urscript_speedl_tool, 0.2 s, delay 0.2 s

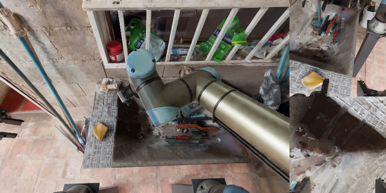R -10 542 329, -2 96 27, -54 -24 81, 88. L -392 411 133, 71 71 6, 23 -15 -96, 41. Camera 773, 1 85 52, 100 -1 0

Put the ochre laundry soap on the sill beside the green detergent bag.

speedl(in_tool([0.228, 0.006, 0.081, 0.19, 0.17, -0.47]), a=5) # right
rq_move(1) # right
speedl(in_tool([0.000, 0.000, 0.000, 0.00, 0.00, 0.00]), a=5) # left
rq_move(138) # left
